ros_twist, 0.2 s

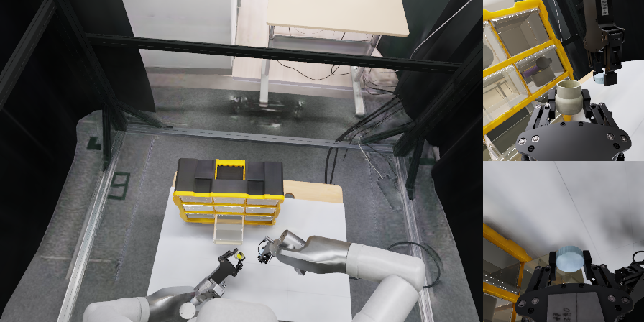R 345 -67 127, 8 27 -96, -92 39 4, 33. L 322 28 136, 72 -64 26, -53 -75 -39, 33. Camera 56 15 1346, 48 3 -87, 10 -99 2

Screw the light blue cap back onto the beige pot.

right_twist: {linear: {x: 0.013, y: 0.085, z: 0.074}, angular: {x: 0.20, y: -0.06, z: -0.06}}
right_gripper: {position: 0.001}
left_twist: {linear: {x: 0.053, y: -0.036, z: -0.020}, angular: {x: -0.05, y: 0.15, z: 0.28}}
left_gripper: {position: 0.000}
